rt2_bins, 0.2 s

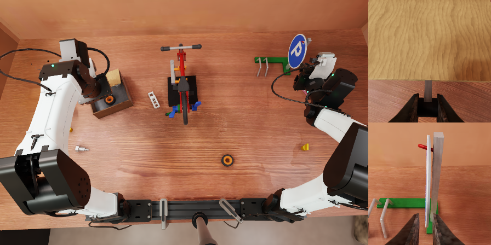R 474 -391 146, 94 -3 -34, -3 -100 -1, 14. L 378 316 155, 28 11 -95, 38 -93 0, 18. Camera 60 23 786, 32 2 -95, -1 -100 -2

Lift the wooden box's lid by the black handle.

0 128 128 128 128 128 128 215 149 137 145 137 111 128 223
